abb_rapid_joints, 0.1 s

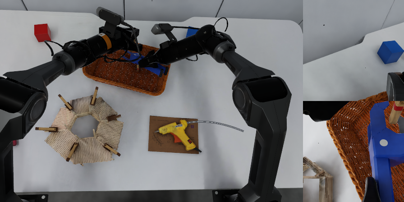R joints 11 131 -96 54 56 -52, 449 -42 123, 7 74 -67, 54 -59 -60, 45. L joints -24 127 -86 51 -24 -54, 527 -2 178, 67 -63 -40, -59 -77 24, 6. Camera 3 7 862, 38 -8 -92, -2 -100 7
T_ROB_R: MoveAbsJ [11.0,130.9,-95.5,54.4,56.4,-51.8], vmax, fine, tool0;
T_ROB_R: g_MoveTo 44.8;
T_ROB_L: MoveAbsJ [-24.1,126.9,-85.6,51.0,-24.1,-54.3], vmax, fine, tool0;
T_ROB_L: g_MoveTo 6.1;

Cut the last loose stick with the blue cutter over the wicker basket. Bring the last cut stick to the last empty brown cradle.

T_ROB_R: g_MoveTo 42.7;
T_ROB_L: MoveAbsJ [-23.8,127.7,-82.5,45.7,-26.2,-48.2], vmax, fine, tool0;
T_ROB_L: g_MoveTo 0.0;
